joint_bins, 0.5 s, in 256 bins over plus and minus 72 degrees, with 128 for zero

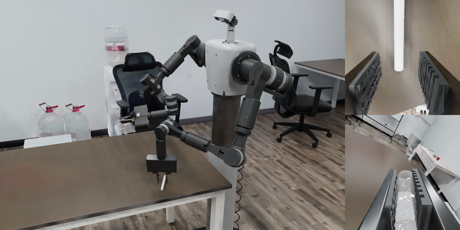R joints -40 97 6 -82 -33 103 56, 593 -96 255, 94 -31 -15, -19 -83 52, 13. L joints -114 -76 140 -96 -37 97 62, 482 260 50, -8 -15 -99, -91 42 1, 33. Camera 949 1675 939, -32 -88 -34, -94 34 0

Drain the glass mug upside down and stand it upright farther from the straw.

129 123 104 144 77 136 146 0 127 125 140 125 142 135 118 106
